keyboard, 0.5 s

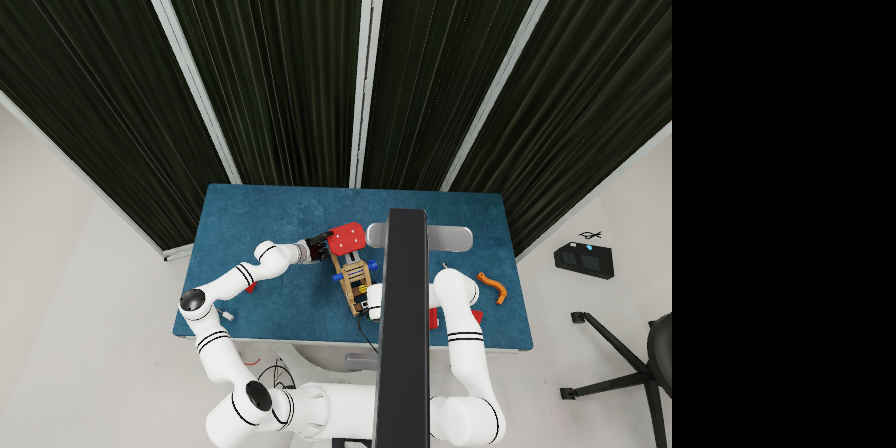R 119 1220 306, -74 67 6, 65 70 29, 18, tips -9 81 131, -8 124 137, -15 90 84, -33 89 79, -52 94 76. L -4 1066 538, 83 -5 56, -10 97 23, 16, tips -7 73 134, -5 113 140, 5 84 86, 23 85 82, 42 91 79. Camera 1268, 1 88 48, 100 -1 0

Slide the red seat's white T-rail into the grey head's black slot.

R> x18 L> d4 f3 s11 x16
